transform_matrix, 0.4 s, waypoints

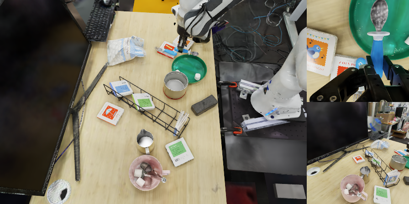R 410 -240 97, 1 0 -100, 24 97 0, 21. Camera 497 466 854, 3 -46 -89, -100 -8 0
matrix: -0.970 0.243 0.005 0.410 0.243 0.970 -0.004 -0.240 -0.006 -0.002 -1.000 0.097; gripper: 0.021

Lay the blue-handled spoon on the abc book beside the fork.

matrix: -0.935 0.353 -0.002 0.465 0.353 0.935 0.000 -0.314 0.002 -0.001 -1.000 0.074; gripper: 0.000
